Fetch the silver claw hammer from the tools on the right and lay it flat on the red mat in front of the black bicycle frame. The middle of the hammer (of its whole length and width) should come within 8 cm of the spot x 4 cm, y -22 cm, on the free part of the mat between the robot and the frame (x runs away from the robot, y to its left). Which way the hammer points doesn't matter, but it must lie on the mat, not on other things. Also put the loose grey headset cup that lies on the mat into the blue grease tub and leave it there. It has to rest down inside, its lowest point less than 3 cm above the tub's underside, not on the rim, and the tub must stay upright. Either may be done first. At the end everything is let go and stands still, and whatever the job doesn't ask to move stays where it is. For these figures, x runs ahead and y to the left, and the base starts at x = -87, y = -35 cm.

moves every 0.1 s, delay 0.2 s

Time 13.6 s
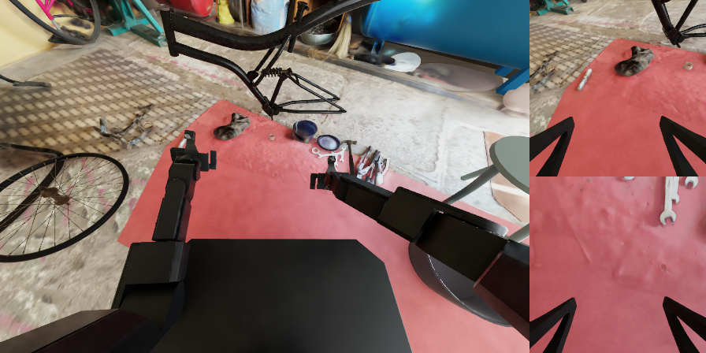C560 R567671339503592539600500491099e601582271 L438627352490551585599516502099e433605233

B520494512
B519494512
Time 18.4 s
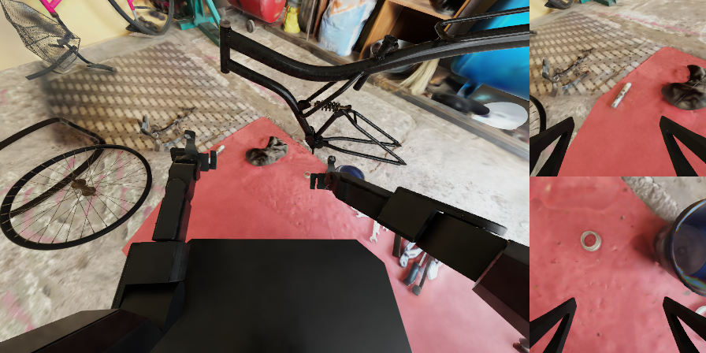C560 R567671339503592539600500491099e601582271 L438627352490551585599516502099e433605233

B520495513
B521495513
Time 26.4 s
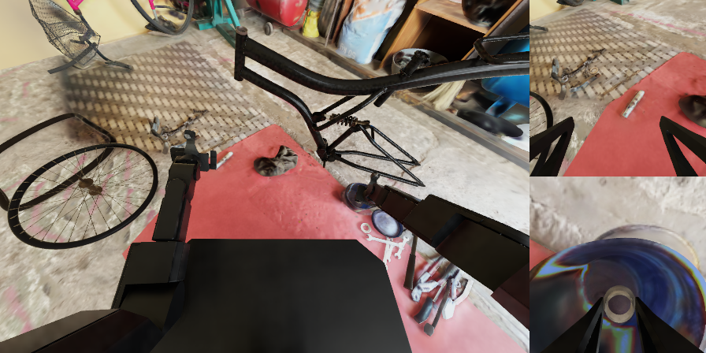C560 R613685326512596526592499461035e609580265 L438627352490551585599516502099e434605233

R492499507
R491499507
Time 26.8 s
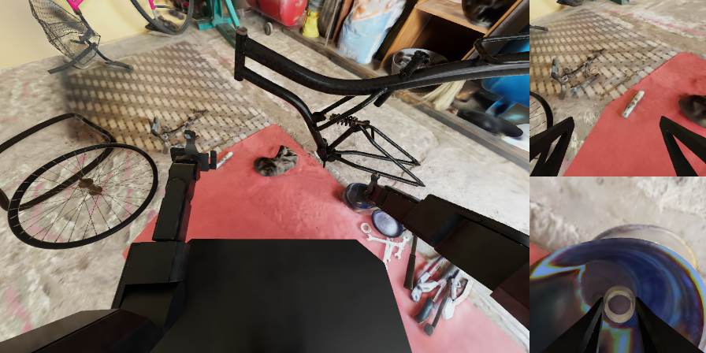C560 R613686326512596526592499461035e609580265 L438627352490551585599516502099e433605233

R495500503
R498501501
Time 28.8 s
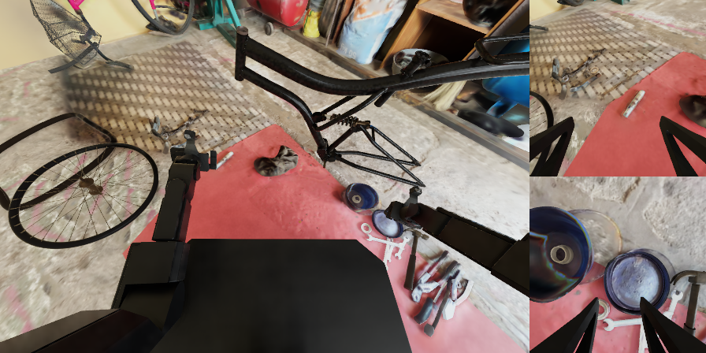C560 R631668300513594530590502456047e634564238 L438627352490551585599516502099e433605233

R552508443499506497500
R548506449499506497500
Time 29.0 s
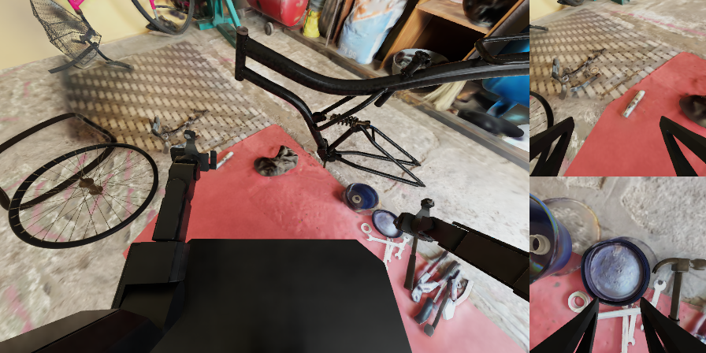C560 R637670293513594531589503454047e635562233 L438627352490551585599516502099e433605233

R535503466499505498500
R528501474499504497500
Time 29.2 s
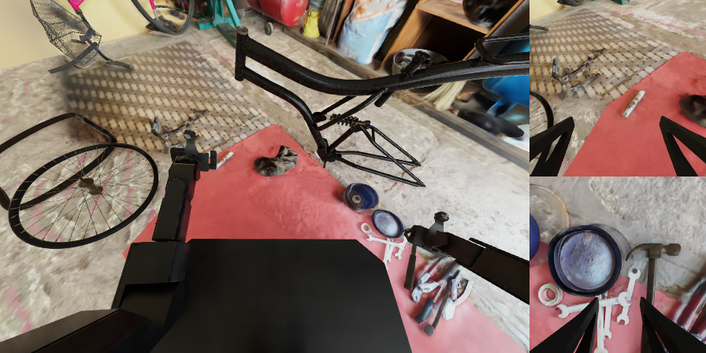C560 R645673281515594531588502452047e637560229 L438627352490551585599516502099e434605233

R518498487
R512497492
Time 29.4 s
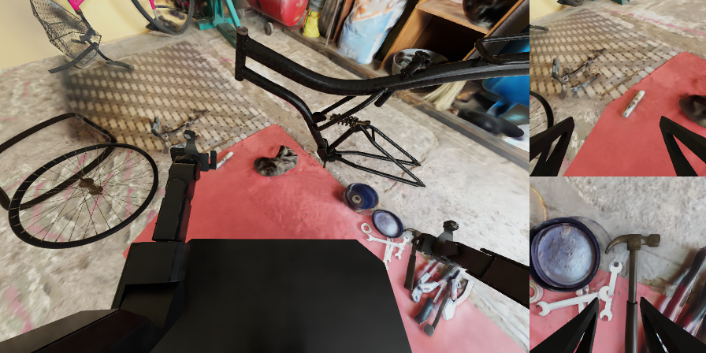C560 R651674274516594530586502449047e637560226 L438627352490551585599516502099e434605233

R508496495
R508496496
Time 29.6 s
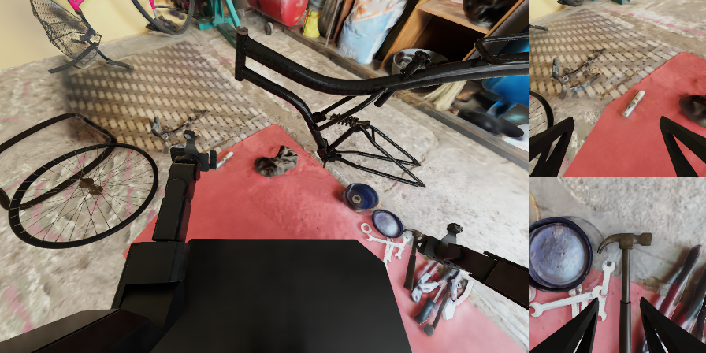C560 R653675272517594530586501448047e637560226 L438627352490551585599516502099e434605233

R508496496
R508496496
R505497497
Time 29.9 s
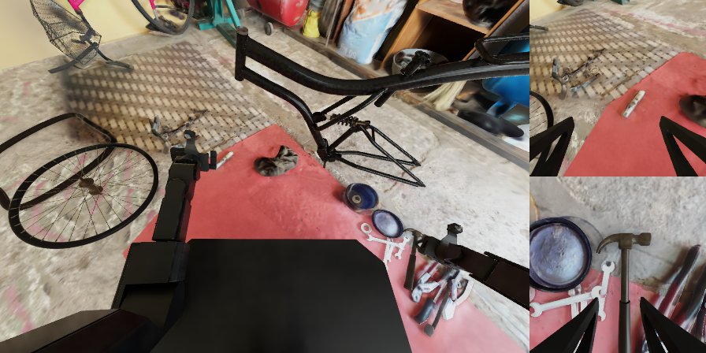C560 R653674272517594530585501448047e638559226 L438627352490551585599516502099e434605233

R502499499
hold
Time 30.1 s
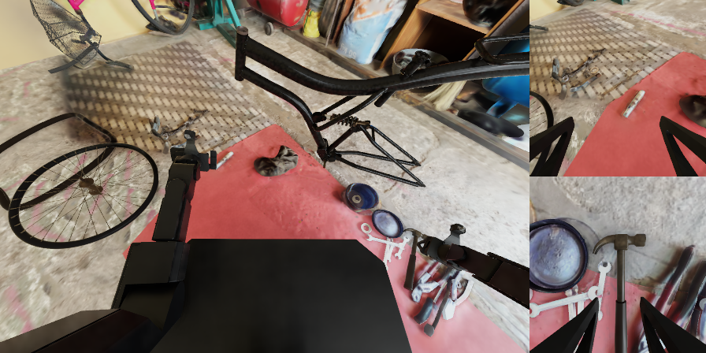C560 R655674272518594530585500448047e638559225 L438627352490551585599516502099e434605233

hold
hold
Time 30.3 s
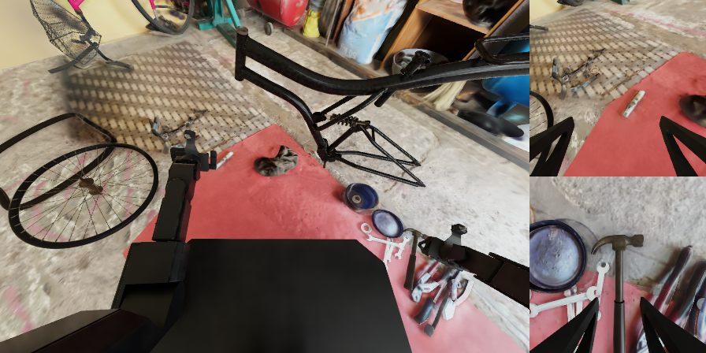C560 R655673272519594530585500447047e638558225 L438627352490551585599516502099e434605233

R500511501499500501488
R500522503499500501488
R505527504499500499494
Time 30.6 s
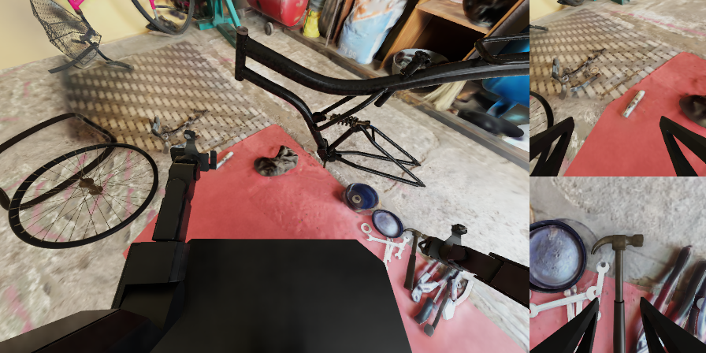C560 R655673271518594530585501448044e638559225 L438627352490551585599516502099e434605233

R494532505
R495529501
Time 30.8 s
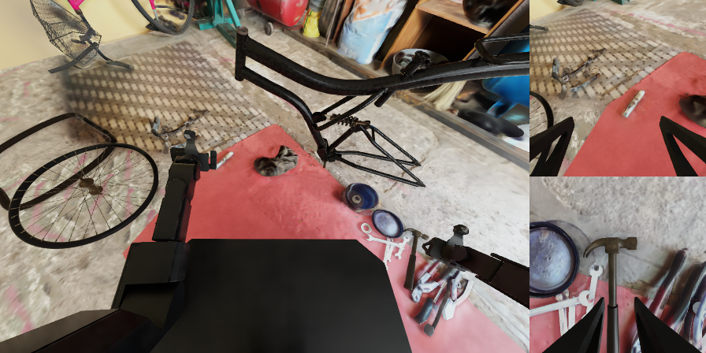C560 R658676272519594530585499448034e636561226 L438627352490551585599516502099e434605233

R500524500
R501517501
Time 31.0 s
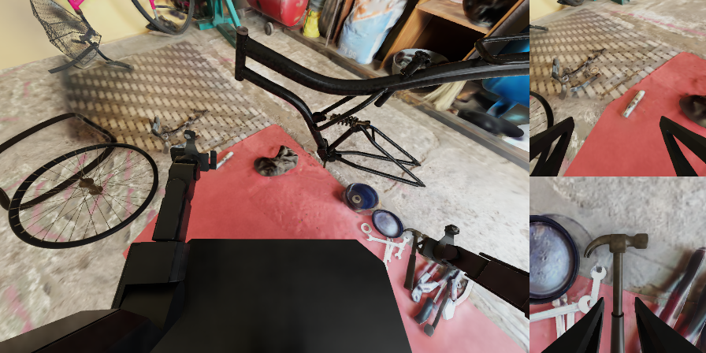C560 R656682272517594530585501448035e633566229 L438627352490551585599516502099e434605233

R499515502
R497512503
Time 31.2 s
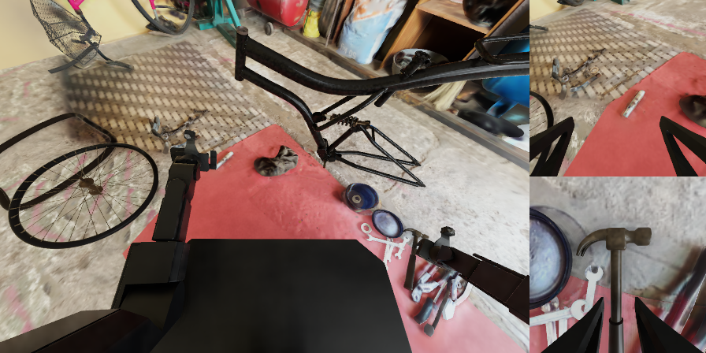C560 R657685272518594529585500447035e631570230 L438627352490551585599516502099e434605233

R496510504
R495507504
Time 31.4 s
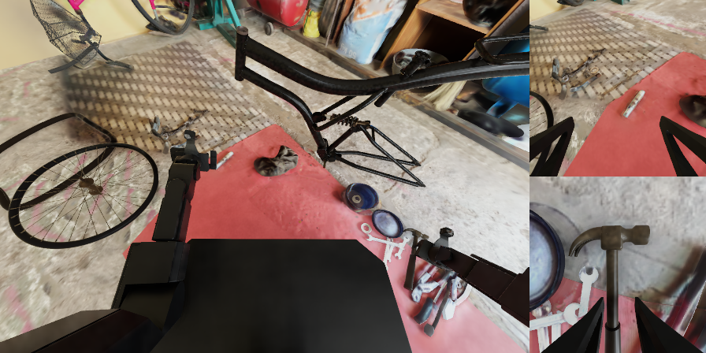C560 R658687271518594529585500447035e630572231 L438627352490551585599516502099e434605233

R495505504
R494504505
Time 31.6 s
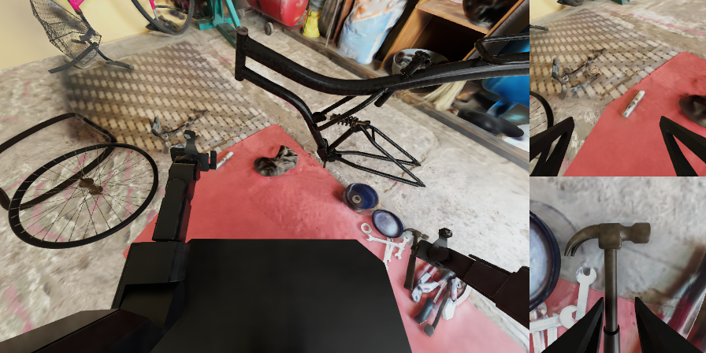C560 R658688271518594528585499447035e629573232 L438627352490551585599516502099e434605233

R494504505
R494504505
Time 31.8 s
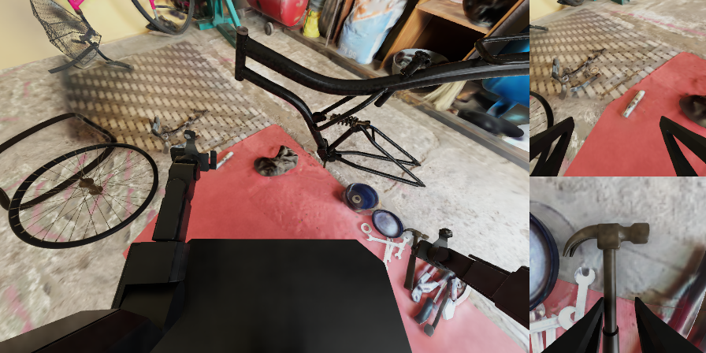C560 R658689271519594528585499447035e628573232 L438627352490551585599516502099e434605233

R494503504
R496502502
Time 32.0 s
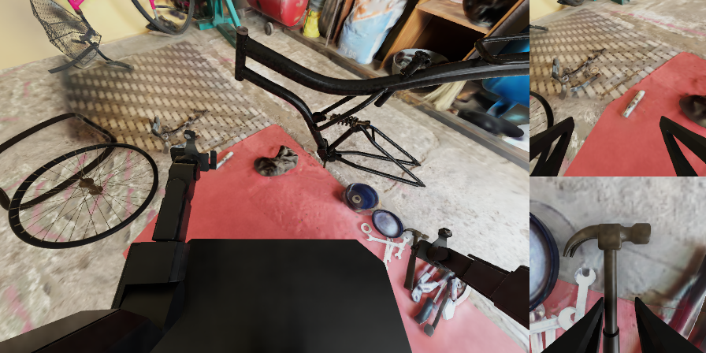C560 R658689271519594528585499447035e628573233 L438627352490551585599516502099e434605233

R498501501
R499500502
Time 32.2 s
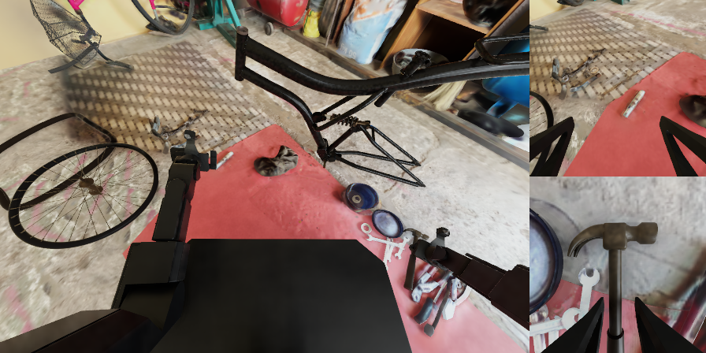C560 R657689272518594528585500447035e628574233 L438627352490551585599516502099e434605233

R499500502
hold
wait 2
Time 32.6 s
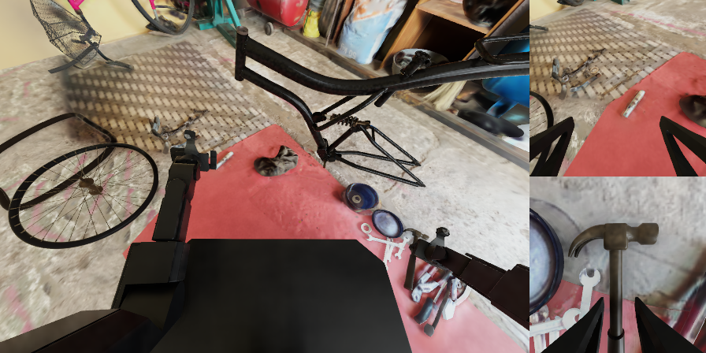C560 R657689272518594529585500448035e628574233 L438627352490551585599516502099e434605233

R500501500500500500465
R500501500500500500465
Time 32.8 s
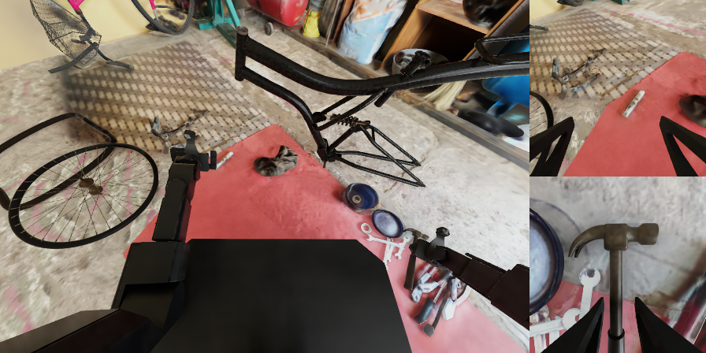C560 R657689272518594529585500448035e628574233 L438627352490551585599516502099e434605233

R500501500500500500479
R500500499500501500488
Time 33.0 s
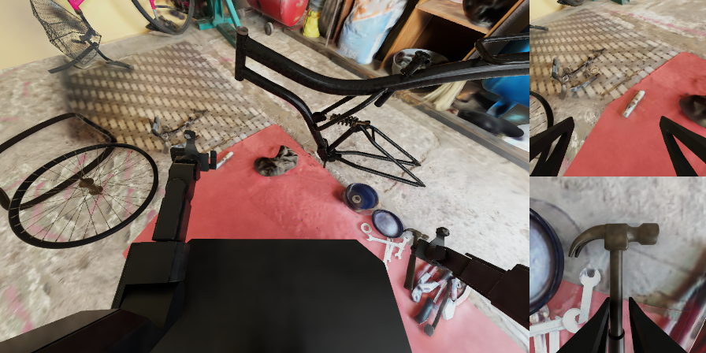C560 R657689272518594529585500448017e628574233 L438627352490551585599516502099e434605233

R500501499500501500488
R499501499500500500488
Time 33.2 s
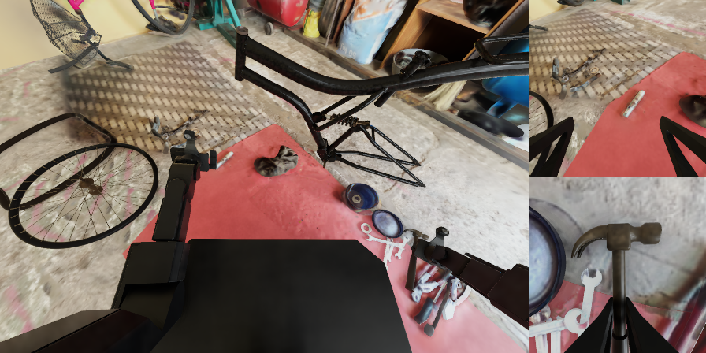C560 R657689272518594529585500448014e628574233 L438627352490551585599516502099e434605233

R501488498
R499475499
R495453501
